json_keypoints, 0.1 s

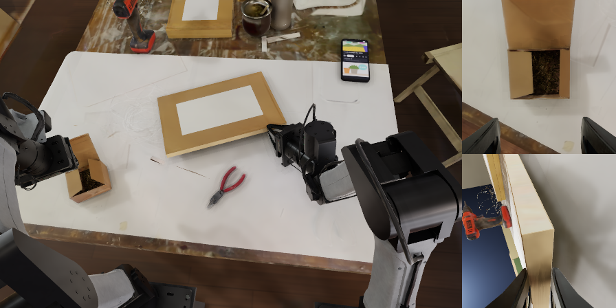R 431 -17 44, 71 60 -36, -35 -14 -93, 17. L 231 426 166, 27 18 -95, 48 -87 -3, 59. Camera 5 -3 721, 45 11 -88, 11 -99 -7
{"right": {"points": [345.8, -89.4, 87.3, 437.6, -14.2, 61.3, 424.5, -19.5, 26.6]}, "left": {"points": [199.1, 404.3, 280.1, 250.4, 391.2, 165.3, 212.1, 460.6, 167.7]}}

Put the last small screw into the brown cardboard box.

{"right": {"points": [340.2, -92.3, 69.6, 429.2, -17.5, 35.5, 416.0, -23.0, 5.2]}, "left": {"points": [199.2, 402.8, 295.1, 254.0, 393.3, 181.6, 214.9, 462.7, 184.9]}}
